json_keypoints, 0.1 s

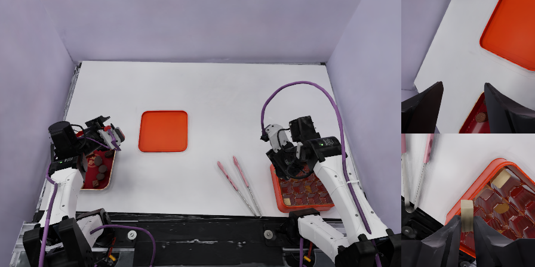R 170 -255 124, 30 26 -92, 65 -76 0, 14. L 317 289 168, 77 -56 -30, -58 -45 -68, 50. Camera -186 -1 951, 52 0 -86, -1 -100 0
{"right": {"points": [134.7, -286.7, 234.2, 159.5, -242.7, 124.1, 181.4, -268.1, 123.9]}, "left": {"points": [224.2, 356.0, 203.9, 296.7, 273.6, 144.2, 337.6, 305.0, 191.6]}}

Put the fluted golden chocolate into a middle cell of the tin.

{"right": {"points": [97.3, -359.1, 227.8, 134.0, -334.4, 115.8, 141.1, -353.1, 115.8]}, "left": {"points": [224.1, 356.0, 203.7, 296.7, 273.7, 144.1, 337.4, 304.9, 191.2]}}
